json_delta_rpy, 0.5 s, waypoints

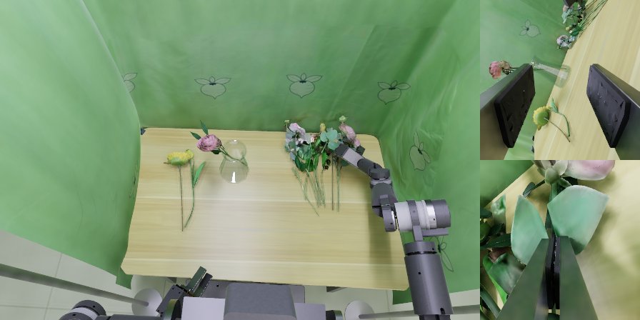R 664 -365 30, 60 7 -80, -38 -85 -36, 0. L 173 140 126, 88 -47 -7, -26 -36 -90, 39. Camera 39 35 1246, 43 1 -90, 5 -100 1

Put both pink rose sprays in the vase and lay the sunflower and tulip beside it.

{"right": {"position": {"x": -2.1, "y": -5.8, "z": 0.5}, "rotation": {"roll": 0.6, "pitch": 0.1, "yaw": 0.0}}, "left": {"position": {"x": 0.3, "y": 0.1, "z": -0.1}, "rotation": {"roll": 0.1, "pitch": 0.0, "yaw": 0.0}}}
